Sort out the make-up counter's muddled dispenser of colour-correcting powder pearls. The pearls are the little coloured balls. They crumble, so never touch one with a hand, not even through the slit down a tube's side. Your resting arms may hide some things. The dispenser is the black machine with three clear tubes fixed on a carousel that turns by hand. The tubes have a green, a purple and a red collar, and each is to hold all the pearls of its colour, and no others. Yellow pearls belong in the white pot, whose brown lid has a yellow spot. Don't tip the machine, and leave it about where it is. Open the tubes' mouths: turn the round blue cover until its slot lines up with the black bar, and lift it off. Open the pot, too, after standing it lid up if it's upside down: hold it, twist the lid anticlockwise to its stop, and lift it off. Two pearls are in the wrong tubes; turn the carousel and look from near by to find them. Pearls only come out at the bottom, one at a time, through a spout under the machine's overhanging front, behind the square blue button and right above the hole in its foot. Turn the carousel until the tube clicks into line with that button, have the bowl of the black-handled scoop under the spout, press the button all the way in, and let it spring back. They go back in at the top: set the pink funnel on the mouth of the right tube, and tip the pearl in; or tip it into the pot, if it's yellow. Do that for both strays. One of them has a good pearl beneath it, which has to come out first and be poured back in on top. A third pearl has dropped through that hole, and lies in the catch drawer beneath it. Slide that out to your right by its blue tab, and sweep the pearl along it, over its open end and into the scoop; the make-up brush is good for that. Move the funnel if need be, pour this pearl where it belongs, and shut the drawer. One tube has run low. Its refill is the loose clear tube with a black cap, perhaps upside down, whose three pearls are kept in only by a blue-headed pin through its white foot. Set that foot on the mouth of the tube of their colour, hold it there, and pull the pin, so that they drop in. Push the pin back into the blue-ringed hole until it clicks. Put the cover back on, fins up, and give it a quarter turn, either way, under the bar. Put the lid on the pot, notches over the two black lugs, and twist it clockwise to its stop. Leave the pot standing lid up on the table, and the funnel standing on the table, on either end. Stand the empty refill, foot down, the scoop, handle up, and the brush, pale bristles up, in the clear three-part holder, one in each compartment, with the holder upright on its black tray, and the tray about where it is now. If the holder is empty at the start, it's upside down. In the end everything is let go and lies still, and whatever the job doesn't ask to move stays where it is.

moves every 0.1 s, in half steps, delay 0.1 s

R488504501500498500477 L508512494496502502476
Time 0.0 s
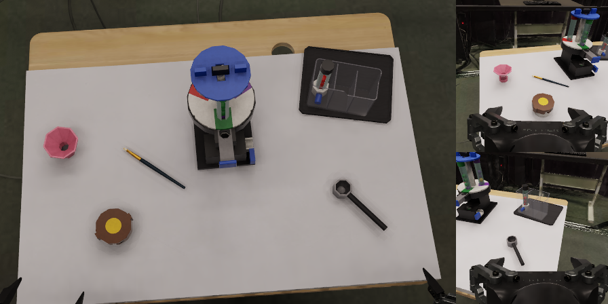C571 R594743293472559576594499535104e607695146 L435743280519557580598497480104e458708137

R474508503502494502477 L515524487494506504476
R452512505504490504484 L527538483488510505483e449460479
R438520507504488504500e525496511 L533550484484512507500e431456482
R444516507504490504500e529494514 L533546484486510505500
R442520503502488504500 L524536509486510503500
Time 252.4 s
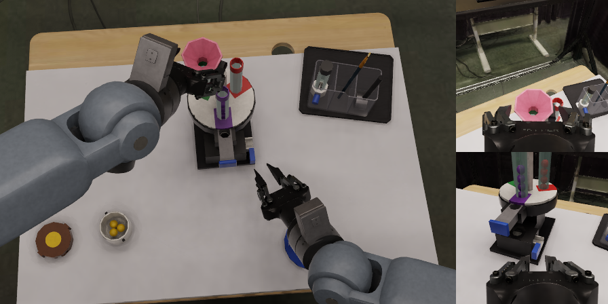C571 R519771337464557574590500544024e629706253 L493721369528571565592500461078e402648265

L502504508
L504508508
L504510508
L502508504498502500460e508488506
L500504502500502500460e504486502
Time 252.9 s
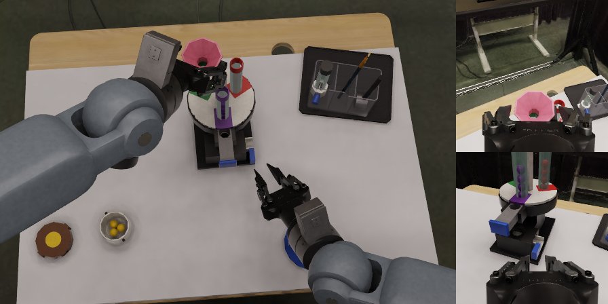C571 R519771337464557574590500544024e629706253 L494723371528571565592500460072e404647266

L498496504502500500460
L500496502500498500460
L500496502500498500460
L500496504502500500460
hold
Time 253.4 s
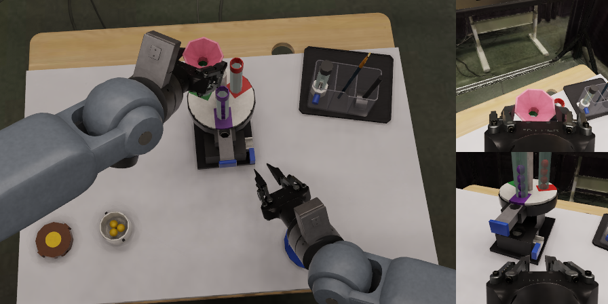C571 R519771337464557574590500544024e629706253 L494723371528571564592499460064e404646266

hold
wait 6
L498490500
L498480500
L498470500
L498466500
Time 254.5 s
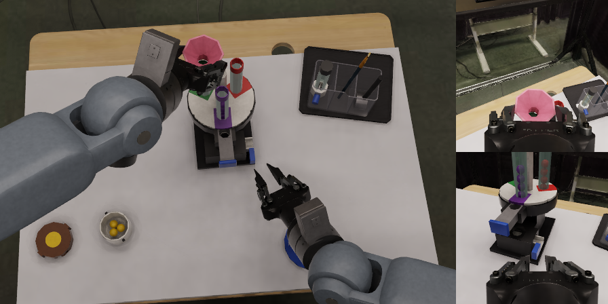C571 R519771337464557574590500544024e629706253 L494721371529570565592499460064e403645265

L477476481e483474475
L456486462e464476454
L444490453
L451500449
L451510449
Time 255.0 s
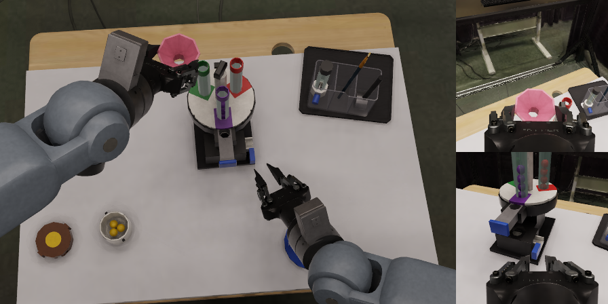C571 R519771337464557574590500544024e629706253 L483714366528570566592500461064e397641257

L458516456
L470534462496504500490
L474554467
L474560469
L480562471
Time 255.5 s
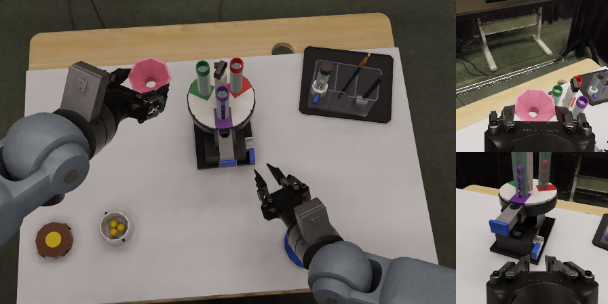C571 R519771337464557574590500544024e629706253 L472721358529570566592500460064e389644246

L485568475e494514492
L483578473
L489552479
L485552483
L483562483
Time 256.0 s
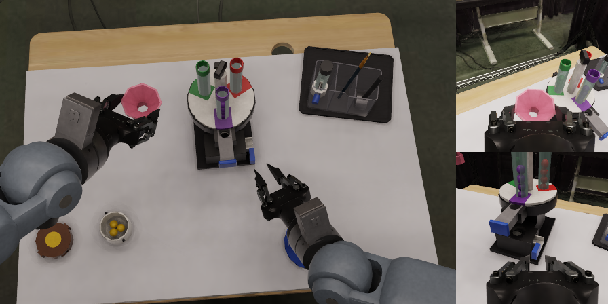C571 R519771337464557574590500544024e629706253 L468734354529570565591500459064e388648243

L475582475
L485554481
L487552483e496526494
L485562483498502500490e496532492
L477580475
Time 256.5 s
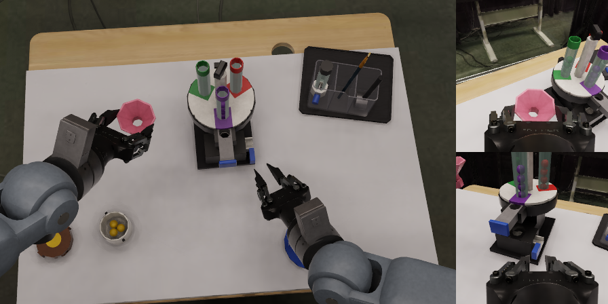C571 R519771337464557574590500544024e629706253 L463748351529570565591500459064e387653242

L483552483
L485552483
L485558483
L483568477
L489550483
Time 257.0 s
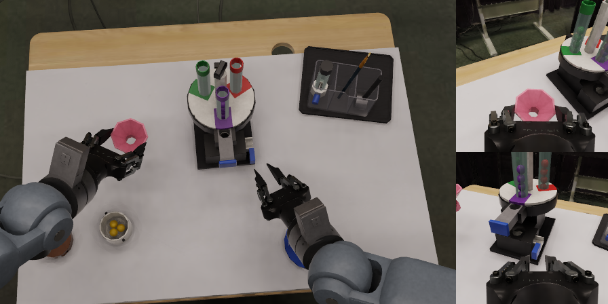C571 R519771337464557574590500544024e629706253 L459762348529570565591500459064e387658242

L495540490e502522500
L498536492e502524500
L501534490
L500526492
L502522494
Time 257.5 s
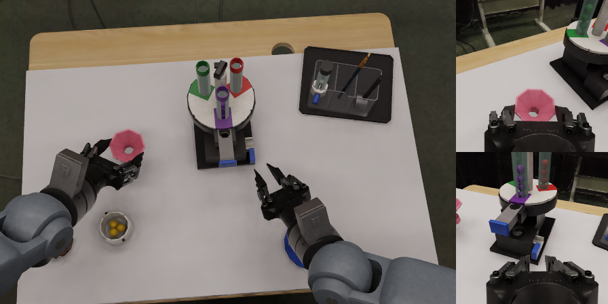C571 R519771337464557574590500544024e629706253 L457770346529570565591500459064e387662242

L502516494
L504516492
L504518492
L504520492
L502520492
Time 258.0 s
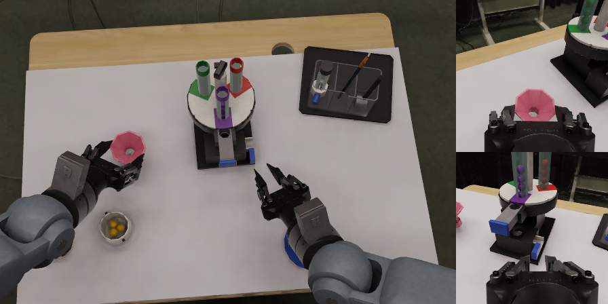C571 R519771337464557574590500544024e629706253 L457772347529570565591500459064e388663243

L502518494
L504514492
L504508494
L504508494
L504508492
L504506492
L504506492
L504506492
L504506492
L504506492
L504506494
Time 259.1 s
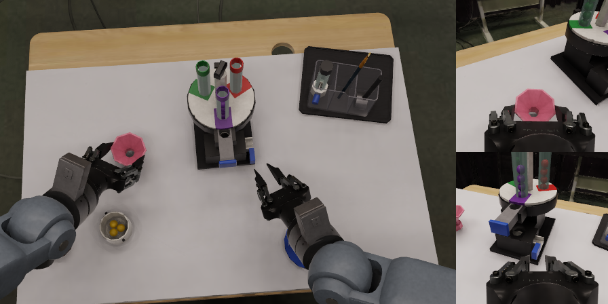C571 R519771337464557574590500544024e629706253 L457774346529570565591500459064e388664244

L502504496
hold
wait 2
R508500494500494498500 L502502498500502500519
R517500487500486498500 L502502498500502500519
R531502478498476496500 L498494496500500500516
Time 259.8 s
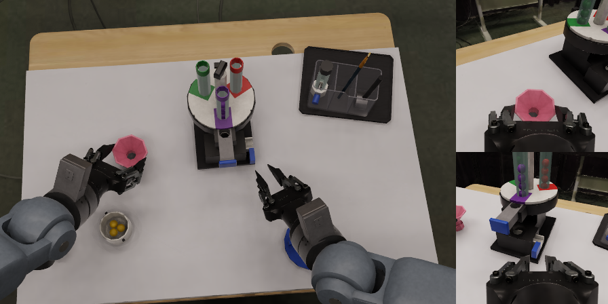C571 R520771336461557573588499547024e631703253 L457775346530571564591499458071e388664243

R540502470498468496500 L494488494500500500506
R548502470498464494500 L489470483
R548502470498464494500 L487458475
R548502472498466494500 L489452471
R550504473498468494500 L491452472
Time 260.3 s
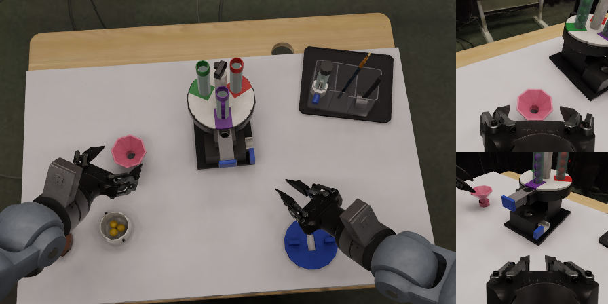C571 R529771328443560556569498572024e644688247 L454769341530571564591499458082e386661238

R552504473498466494500 L495464480
R552506473498466494500e521466475 L501476488
R553506475498468494500e517472479 L502488494
R551504475498468494500 L500494500
R551504477498466492500
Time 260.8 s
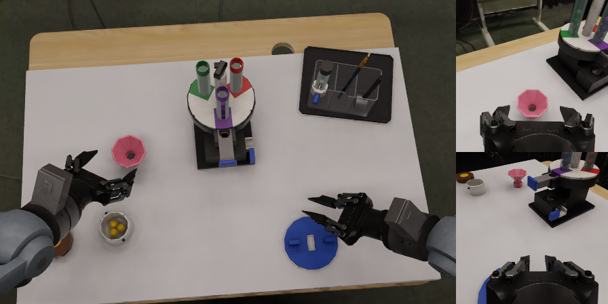C571 R541772318431564533542498591024e650677242 L453763338530571564591499458082e383658231

R551506475498466494500
R551506475498468494500
R551508477498470494500
R533504490498480496500
R528504493498486496500
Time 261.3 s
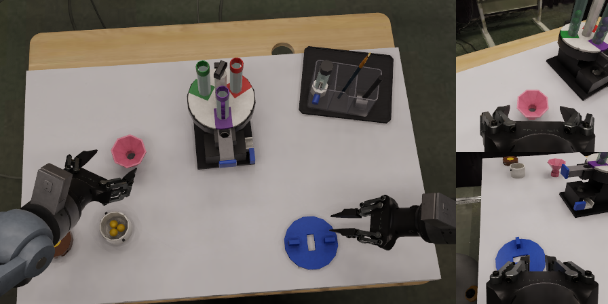C571 R552773311427568511513498599024e652673241 L453763338530571564591499458082e383658231

R523502485500484498500
R523504487500486498500
R520506491498488496500
R518504495500490496500
R508502496500494500500
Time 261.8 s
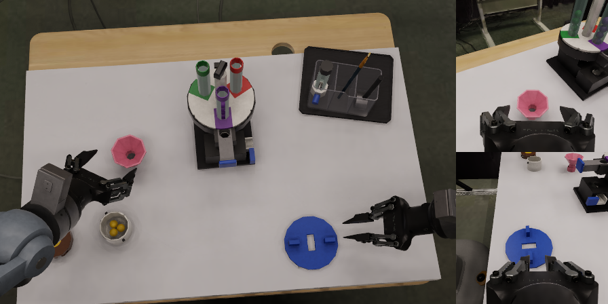C571 R557773308428569501500499600024e652672242 L453762338530571564591499458082e383658231

R508502494500494500500e498510498
R510502495500492498500
R510502495498492498500
R508502494498492498500
R508502498
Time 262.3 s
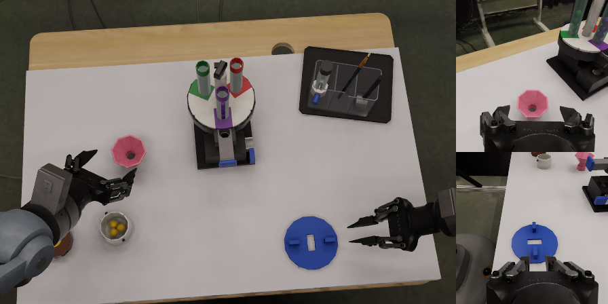C571 R560773306429570495493500600024e651673242 L453762338530571564591499458082e383658231

R504500500
hold
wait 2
R496506500
R490512501
R480522499
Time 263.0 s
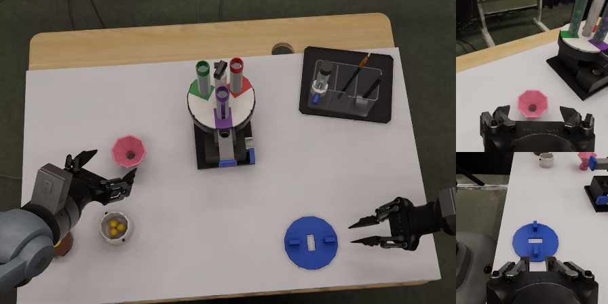C571 R560774306429570495492500600024e651674243 L453762338530571564591499458082e383658231

R476528497
R482522495
R486518497
R486518499
R486516497
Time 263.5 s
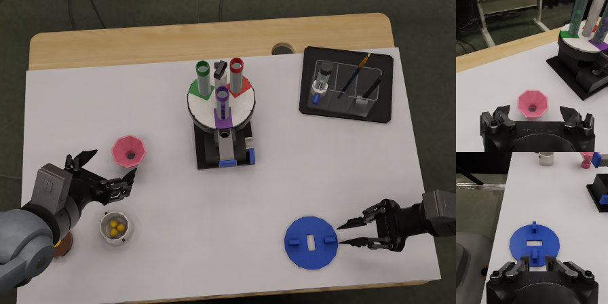C571 R555778306429570495492499600024e649677245 L453762338530571564591499458082e383658231

R490514497
R492514498
R494510496
R494510498
R492512498
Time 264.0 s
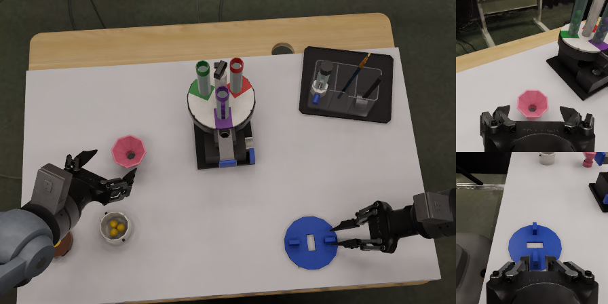C571 R552780306429570495492500600024e648679246 L453762338530571564591499458082e383658231

R490512497
R496510498500500500476
R500506498500500500476
R500504498500500500487
R500504498500500500493
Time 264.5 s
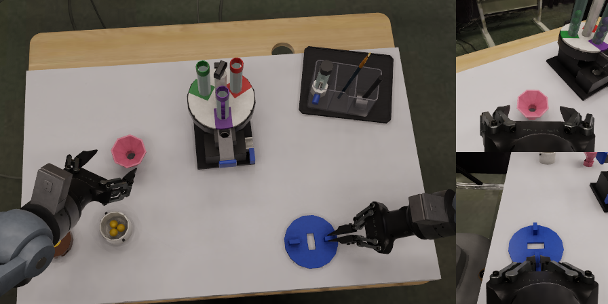C571 R551782306429570495492499600008e648679247 L453762338530571564591499458082e383658231

R500504498500500500493
R500504498500500500493
R500504498
R502504498
R502504498
R500504498
R500504498
R500504498
R502504498
R502504498
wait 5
R500490498
R500480498
R496450504
R489426509
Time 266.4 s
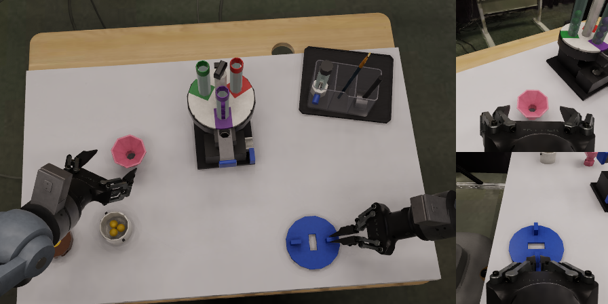C571 R552780305430571494492500600008e648678246 L453762338530571564591499458082e383658231

R476406529502506502493
R466402538502512502493
R458396546502512502493
R455398548502512502493e500500504
R455396550504512502493e496504506
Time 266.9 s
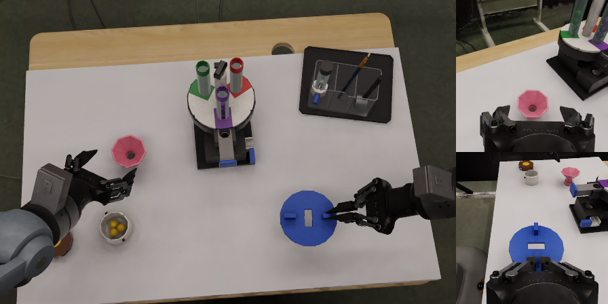C571 R547758313430571501502500600008e650673246 L453762338530571564591499458082e383658231

R454398544502512504493
R456396546502512504493
R455396550504512502493
R455400550504514502493
R453402548502514502493
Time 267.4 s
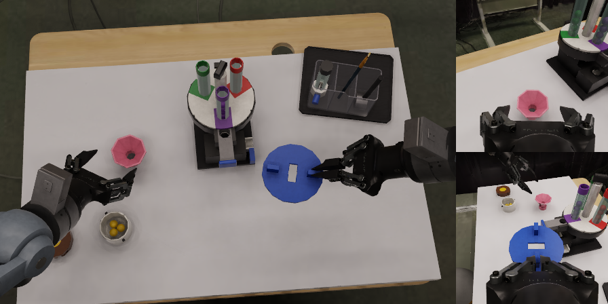C571 R537735326430571511515500599008e648673250 L453762338530571564591499458082e383658231

R451416553502512502493
R447426561504512502493
R453450562502512502493
R453464558502510502493
R463480548500508500493
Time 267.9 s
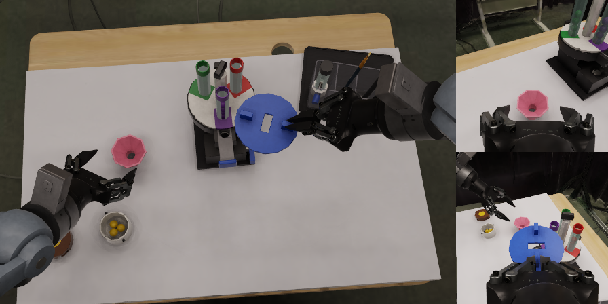C571 R525719340431570520527499596008e641672263 L453762338530571564591499458082e383658231

R463486548500508500493
R461494556500510500493
R459496556502508500493
R474494535
R479496527500506502493e481474523
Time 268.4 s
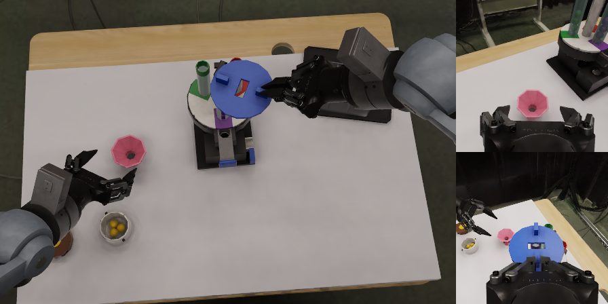C571 R515717353433570525534499594008e633666274 L453762338530571564591499458082e383658231

R476498531500506500493e479468527
R474496531500504500493
R479494527
R485496521500504500493
R485496515e487466515
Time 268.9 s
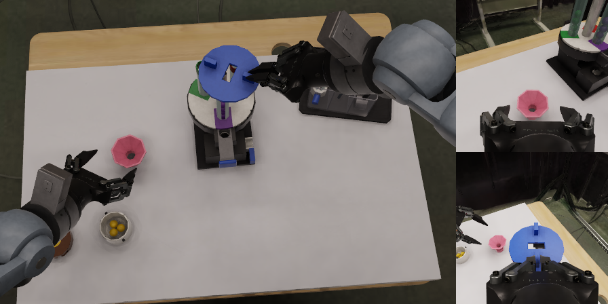C571 R510718360435570528538499592008e628662280 L453762338530571564591499458082e383658231

R488492507e493456510
R495492510
R491494510502502502493
R487494509
R488494507e487462511
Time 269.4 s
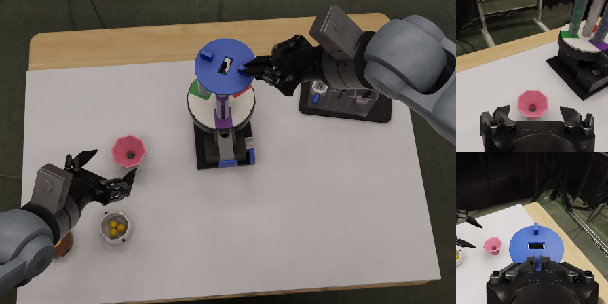C571 R508719363435570529540498592008e626657282 L453762338530571564591499458082e383658231

R487492509500502502493e487452511
R495492512
R496494504
R496494500
R496492498
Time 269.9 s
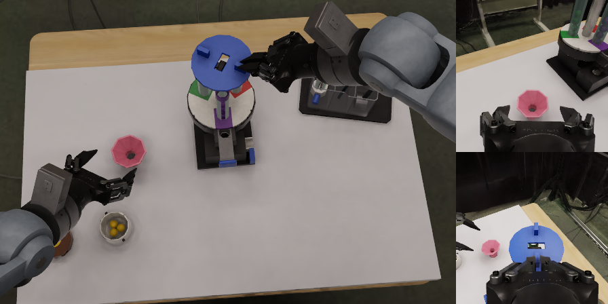C571 R507719364435570530541499591008e624652284 L453762338530571564591499458082e383658231

R496492500
R494492500
R496492500
R496492498
R496492498
R494492498
R494492498
R496492498
R496492498
R494492498
R494492498
R496492498
R496492498
R494492498
R494492498
R496492498
R496492498
R494492498
R494492498
R496492498
R496492498
R494492498
R496498498
R498502496
R496506496
R498508498e496474504
R496508498e494468504
R498504500
R498504500
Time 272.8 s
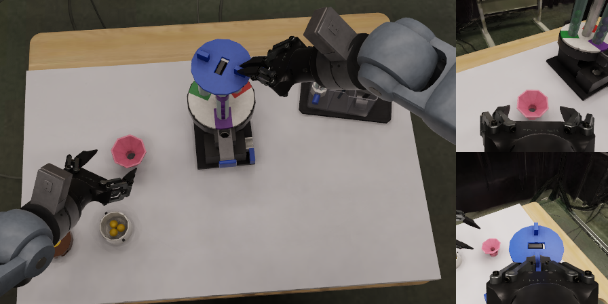C571 R507721364435570530541499591008e623649284 L453762338530571564591499458082e383658231

R500506502
R500510502e492480504
R500512502e492476504
R502506502
R500506502
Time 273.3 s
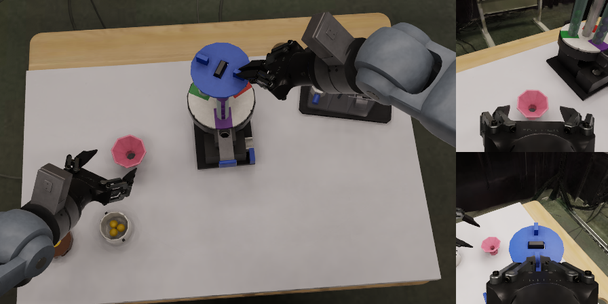C571 R507724364435570530540499591008e622647285 L453762338530571564591499458082e383658231

R500508502
R502510500
R502510500e496488502
R502506500e494482502
hold
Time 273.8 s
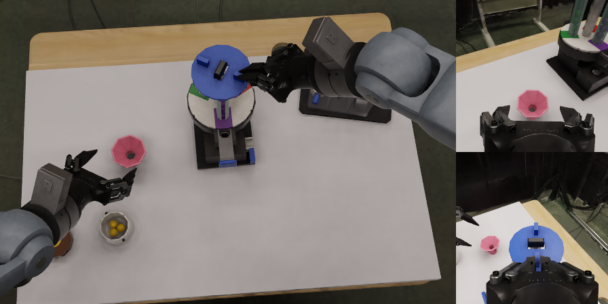C571 R507726364434569530541499591008e622646285 L453762338530571564591499458082e383658231

hold
hold
hold
R500500498500508500493
R498498498500514500493
R495498490498518500493
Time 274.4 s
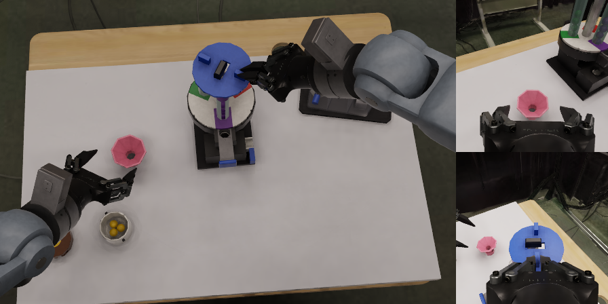C571 R507726364436569533545498589008e622645285 L453762338530571564591499458082e383658231

R493496488500522500493
R491494485500524502493
R489494485500524502493e496490502
R489492487500522502493e492486506
R489492487500522500493
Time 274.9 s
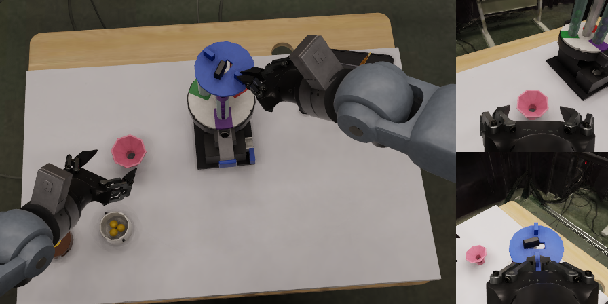C571 R507726363446570547564499577008e622646285 L453762338530571564591499458082e383658231

R487492489500524500493
R487492489502522502493
R486492491502522502493
R484492491500524502493
R484492493500524502493
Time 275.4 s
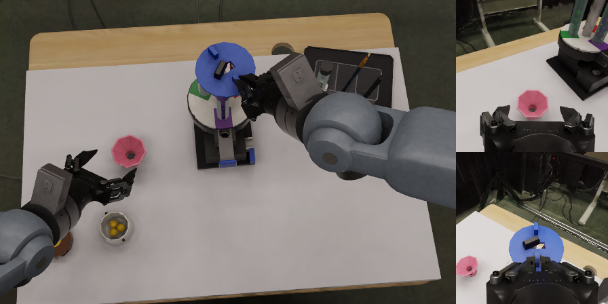C571 R506726362459570558580498560008e618647288 L453762338530571564591499458082e383658231

R484492493502524502493
R484492493502524502493
R484492493500524502493
R484492495500524502514
R482492495502524502507
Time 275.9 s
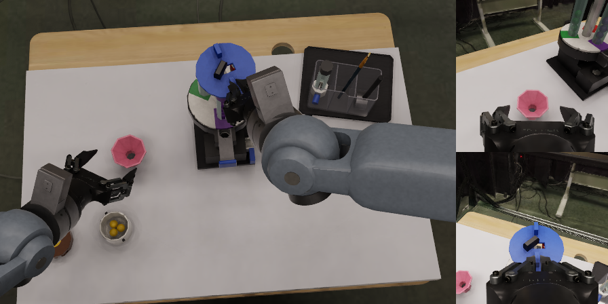C571 R505726361474570567592498538009e609650293 L453762338530571564591499458082e383658231

R480494495502524502505
R476496495500524504500
R476494499500524504500e445518519
R478494501500524502500
R484496499500514502500
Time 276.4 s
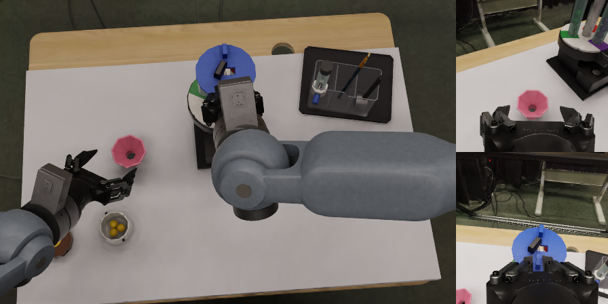C571 R501726360490569571599498516015e596652298 L453762338530571564591499458082e383658231

R484496501500512502504
R488496503500518502500e455482510
R482494501500516502500e453474510
R490490507502516500500
R488494507500516502500
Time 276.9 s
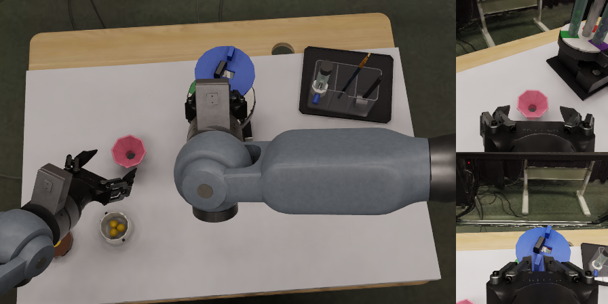C571 R498726360501569572600498502018e586651300 L453762338530571564591499458082e383658231

R488496503500508502500
R494496502e490484501
R496498500e496484500
R494494502
R494496500
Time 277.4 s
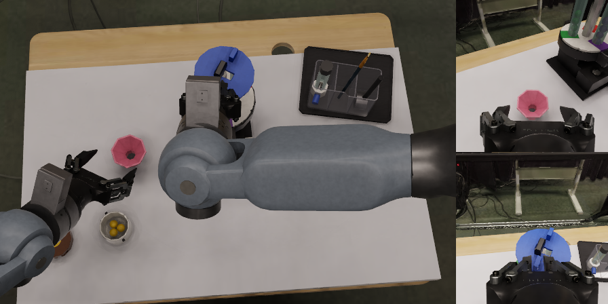C571 R498726360504569572600498496019e581649301 L453762338530571564591499458082e383658231

R496496500
R496496500
R494496500
R494496500
R496496500
R496496500
R494496500
R494496500
R496496500
R496496500
R494496500
R494496500
R496496500
R496496500
R494496500
R494496500
R496496500
R496496500
R494496500
R494496500
R496496500500500502514
R496496500500500502514
R496496500500500502509
R494496500
